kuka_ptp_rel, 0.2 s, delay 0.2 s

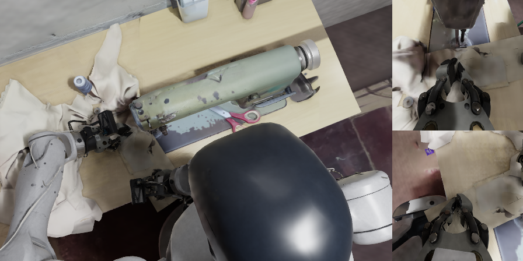R joints -78 -86 30 -106 -82 -15 61, 213 199 19, 17 70 -70, 98 -22 2, 0. L joints 42 -36 -23 -73 77 -58 30, 386 196 22, 1 -86 -51, -100 -1 1, 0. Camera 139 64 1173, 16 -6 -99, -35 -94 0

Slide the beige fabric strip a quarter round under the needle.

R: PTP_REL {A1 -0.16, A2 -1.10, A3 -0.14, A4 0.71, A5 -1.03, A6 0.62, A7 0.42}
L: PTP_REL {A1 -0.83, A2 -0.26, A3 0.86, A4 0.26, A5 -0.18, A6 0.01, A7 -0.10}
